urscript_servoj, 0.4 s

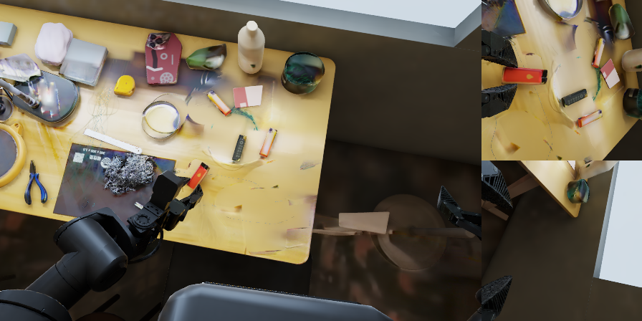R joints 15 -8 -41 -110 14 25 68, 375 -438 164, 74 32 -59, 40 -92 1, 95. L joints 34 38 -16 -127 29 38 16, 265 177 38, 57 -23 -79, -38 -93 0, 26. Camera 179 31 928, 19 3 -98, 17 -98 0
servoj([0.2644, -0.1371, -0.7106, -1.9151, 0.2422, 0.4423, 1.1886]) # right
rq_move(0) # right
servoj([0.5952, 0.6713, -0.2819, -2.2244, 0.5110, 0.6704, 0.2728]) # left
rq_move(185) # left

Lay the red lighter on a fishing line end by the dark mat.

servoj([0.5944, 0.6745, -0.2727, -2.2133, 0.5123, 0.6618, 0.2614]) # left
rq_move(255) # left
